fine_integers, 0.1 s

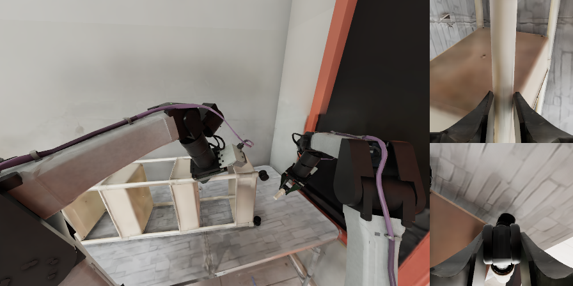R 408 -240 133, 20 22 -96, -72 -63 -29, 26. L 291 80 273, 41 -24 -88, -91 -16 -39, 15. Camera -83 10 557, 92 8 -39, 7 -100 -3
40756,-23960,13333,-26079,11672,-1330,2562,29053,8010,27307,-21968,19695,-7364,1512

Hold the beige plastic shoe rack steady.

37770,-26897,10202,-28826,7559,-1077,0,30690,7425,26001,-21989,19585,-7729,0
